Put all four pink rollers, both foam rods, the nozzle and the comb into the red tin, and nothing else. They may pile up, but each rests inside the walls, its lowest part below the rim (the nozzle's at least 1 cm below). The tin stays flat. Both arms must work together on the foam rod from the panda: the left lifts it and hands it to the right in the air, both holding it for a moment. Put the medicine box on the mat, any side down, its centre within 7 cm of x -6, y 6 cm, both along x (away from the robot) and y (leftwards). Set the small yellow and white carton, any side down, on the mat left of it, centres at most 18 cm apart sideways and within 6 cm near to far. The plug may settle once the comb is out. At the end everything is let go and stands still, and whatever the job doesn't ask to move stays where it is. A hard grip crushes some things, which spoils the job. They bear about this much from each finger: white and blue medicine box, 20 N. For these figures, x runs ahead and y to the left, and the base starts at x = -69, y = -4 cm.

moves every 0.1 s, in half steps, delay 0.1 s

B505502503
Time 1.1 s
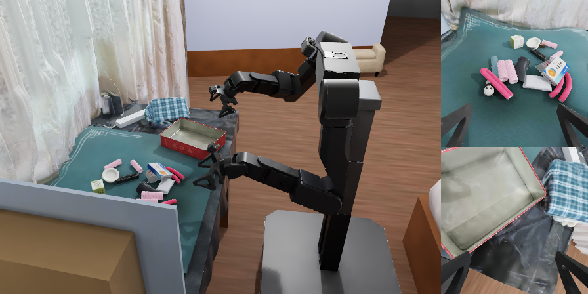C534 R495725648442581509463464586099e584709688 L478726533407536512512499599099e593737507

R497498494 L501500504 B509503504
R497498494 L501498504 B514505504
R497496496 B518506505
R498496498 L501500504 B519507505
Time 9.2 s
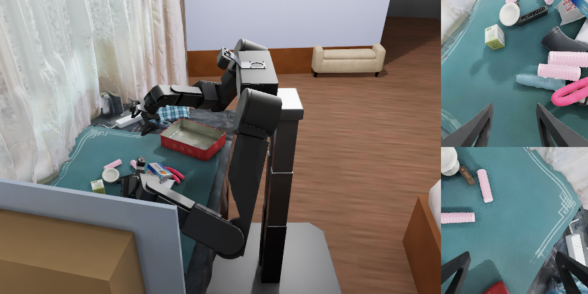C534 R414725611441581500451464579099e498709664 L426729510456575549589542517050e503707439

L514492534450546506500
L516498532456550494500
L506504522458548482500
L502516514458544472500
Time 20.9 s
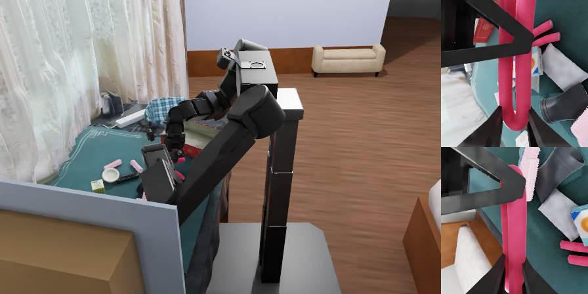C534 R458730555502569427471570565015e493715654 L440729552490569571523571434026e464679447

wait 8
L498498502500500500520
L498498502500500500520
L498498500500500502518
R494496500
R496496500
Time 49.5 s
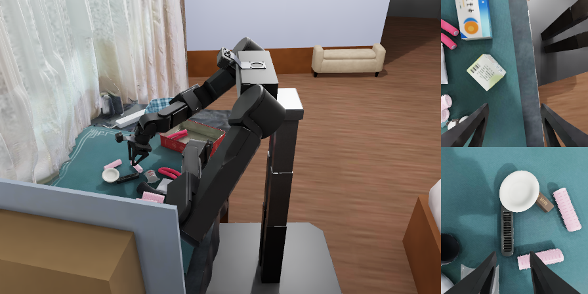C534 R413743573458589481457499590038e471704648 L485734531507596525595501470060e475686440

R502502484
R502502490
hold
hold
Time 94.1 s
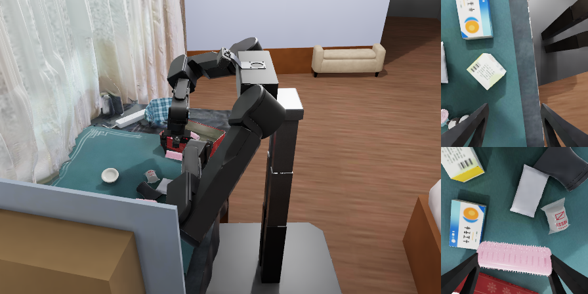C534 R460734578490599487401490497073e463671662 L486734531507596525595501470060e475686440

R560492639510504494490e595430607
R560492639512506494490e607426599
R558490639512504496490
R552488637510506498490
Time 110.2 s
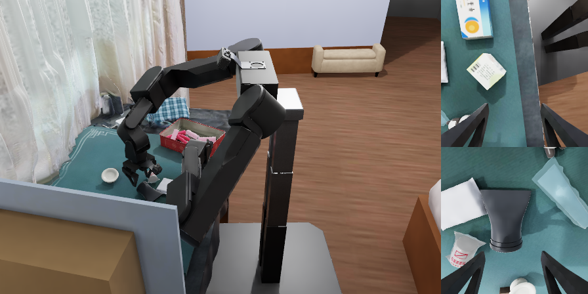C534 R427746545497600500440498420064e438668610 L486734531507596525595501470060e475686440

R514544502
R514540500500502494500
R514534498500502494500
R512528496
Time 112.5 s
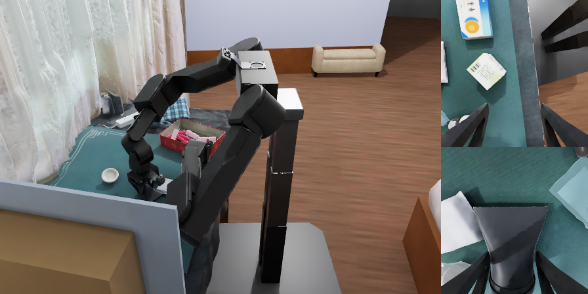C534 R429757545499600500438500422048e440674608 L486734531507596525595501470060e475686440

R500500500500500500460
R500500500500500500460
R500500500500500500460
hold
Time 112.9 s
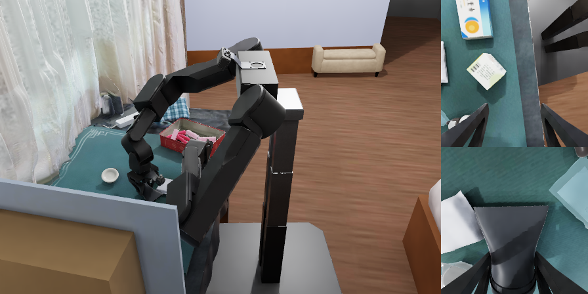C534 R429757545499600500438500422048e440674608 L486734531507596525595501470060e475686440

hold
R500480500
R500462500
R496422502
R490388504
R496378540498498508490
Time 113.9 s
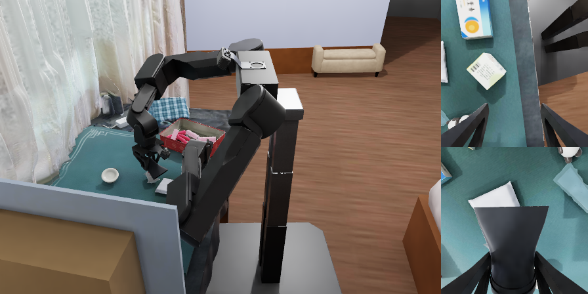C534 R438734560499600500435500424048e441659629 L486734531507596525595501470060e475686440

R574492633500502500490e560506643
R576494633500504500490
R582498627
R574492625498504500490
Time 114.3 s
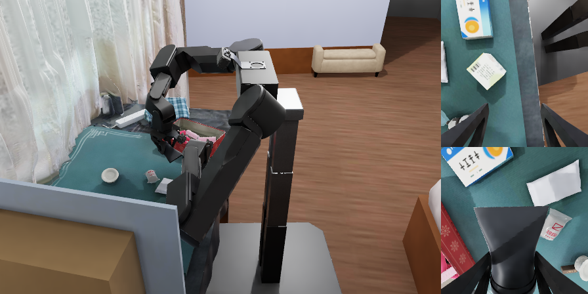C534 R451734585499600502434501425048e453659653 L486734531507596525595501470060e475686440

R572490627498506500490
R574492627498506500490
R574492627498506500490
R572500623500506500490
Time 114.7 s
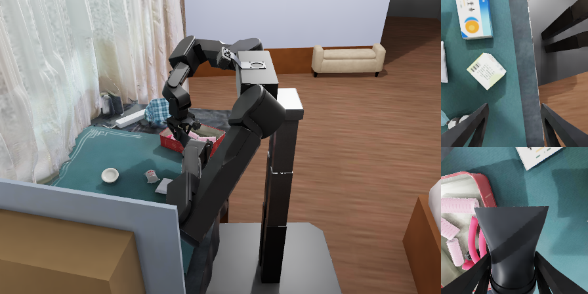C534 R464734609499600501432500427048e473657675 L486734531507596525595501470060e475686440

R572510621500508500490
R555534585500506500490
R537552552500506500490
R518552516
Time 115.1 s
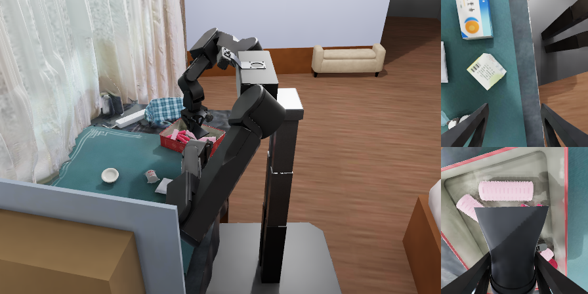C534 R474741627498600501429500429048e492656687 L485734531507596525595501469060e474686440

R510540508
R498526508
R498518504
R500508500
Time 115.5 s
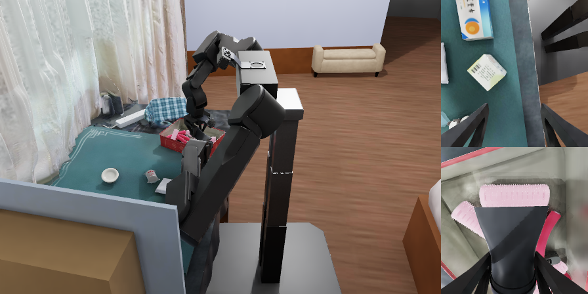C534 R475747628498600501428499430048e494659687 L485734531507596525595501469060e474686441

R500504500
hold
hold
R502502500500500500514
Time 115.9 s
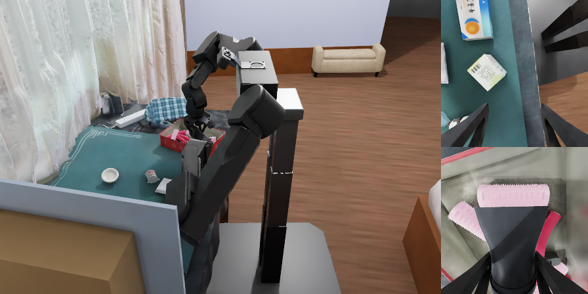C534 R475747628498600501428499430048e493659687 L485734531507596525595501469060e474686441

R502502500500500500512
R502502500500500498512
hold
hold
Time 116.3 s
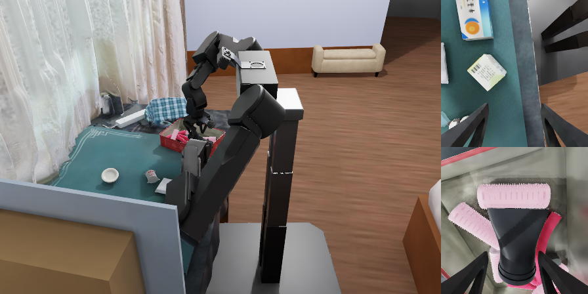C534 R475747628498600501428500430058e493659687 L485734531507596525595501469060e474686441

hold
hold
R500482500
R500464500
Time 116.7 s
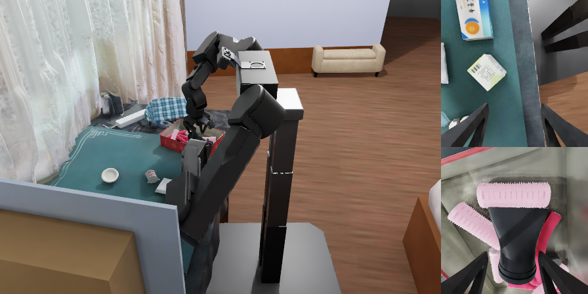C534 R476747628500600501428501431058e493658687 L485734531507596525595501469060e474686441

R494438502
R486416502500500508500
R482422506500500510500
R486438508500500508500
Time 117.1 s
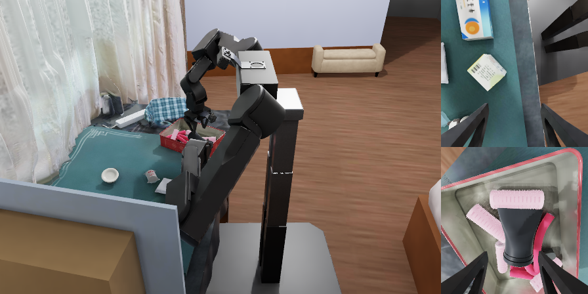C534 R476737627502600501429502429058e494655688 L485734531507596525595501469060e474686441

R492458506500502506500
R490470506500502508500
R494480508
R492484508
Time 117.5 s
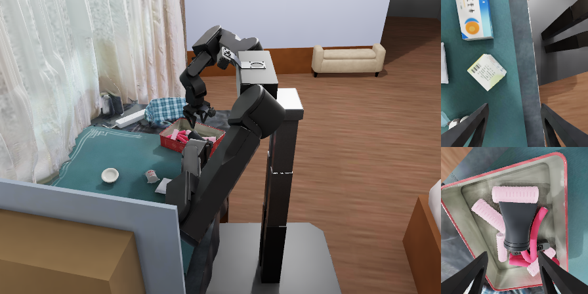C534 R476733627501600501429502429058e495652688 L485734531507596525595501469060e474686441

R492484508
R492484508
R492484508
R494486508
R496490506
R498494502
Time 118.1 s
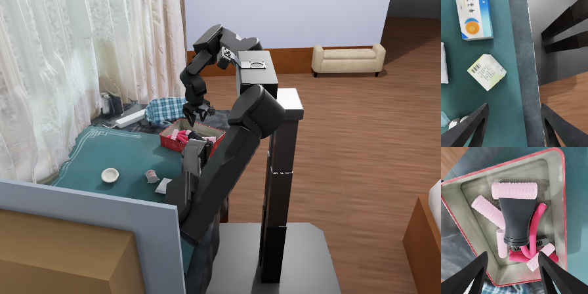C534 R476731628500600501429501430058e496651689 L485734531507596525595501469060e474686441

R496496500
hold
hold
hold
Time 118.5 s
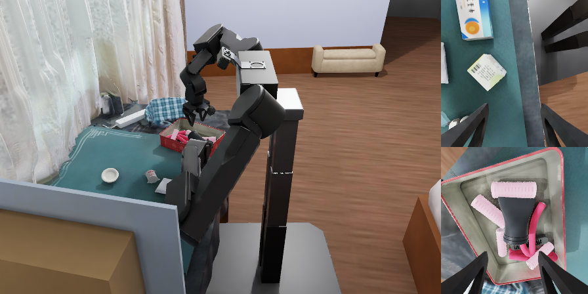C534 R475731628499600501429500430058e496651689 L485734531507596525595501469060e474686441

hold
hold
hold
hold
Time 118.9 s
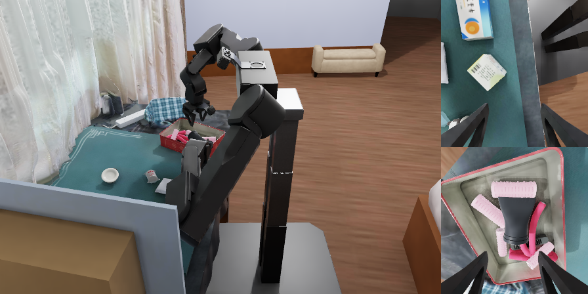C534 R475731628499600501429500430058e496651689 L485734531507596525595501469060e474686441

hold
hold
hold
hold
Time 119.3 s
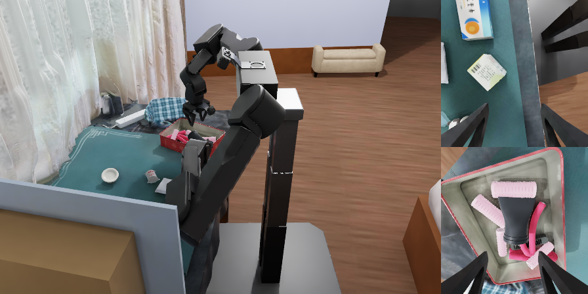C534 R475731628499600501429500430058e496651689 L485734531507596525595501469060e474686441

hold
hold
hold
hold
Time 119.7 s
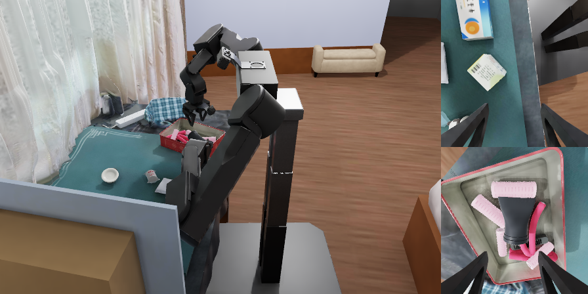C534 R475731628499600501429500430058e496651689 L485734531507596525595501469060e474686441

done
